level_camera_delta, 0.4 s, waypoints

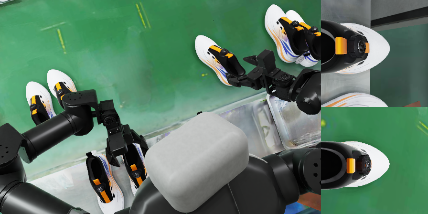R 295 1040 330, -47 71 53, 77 4 64, 92. L -103 1021 -54, 25 69 -68, -94 1 -34, 92. Camera 1113, 0 99 15, 100 0 0

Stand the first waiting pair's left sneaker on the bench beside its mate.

R484524521500500500500 L481456526501498499499
